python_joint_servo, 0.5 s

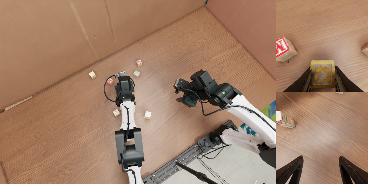R joints 9 71 60 -55 -13 -23, 279 -174 182, 41 28 -87, 56 -83 0, 56. L joints -25 132 91 -7 -7 -7, 540 18 33, 65 -18 -73, -27 -96 0, 29. Camera 199 127 958, 26 -16 -95, -53 -85 0
right.servo_j([0.150, 1.231, 1.041, -0.965, -0.235, -0.403])
right.gripper.move(0.056)
left.servo_j([-0.441, 2.312, 1.594, -0.114, -0.129, -0.117])
left.gripper.move(0.029)

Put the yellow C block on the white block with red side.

left.servo_j([-0.496, 1.764, 1.125, -0.152, -0.033, -0.012])
left.gripper.move(0.018)
